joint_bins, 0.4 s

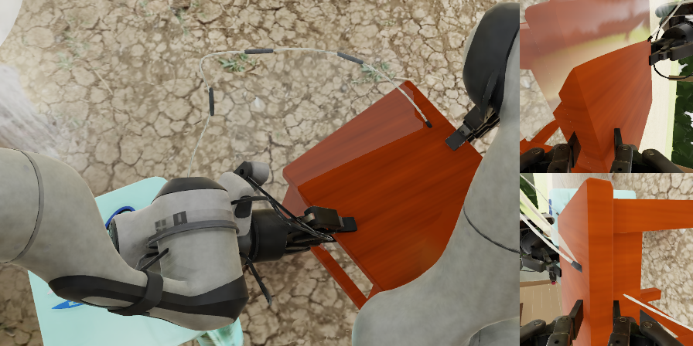R joints -33 33 -18 -109 27 77 -82, 311 -423 320, -27 86 -43, 13 -41 -90, 34. L joints 39 37 -80 -151 -109 157 84, 242 -202 319, -11 -89 -44, -5 -44 90, 38. Camera -53 36 1432, 35 -13 -93, -35 -94 0

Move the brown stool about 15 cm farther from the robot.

130 119 127 127 127 122 132 1 143 128 107 126 134 135 114 0
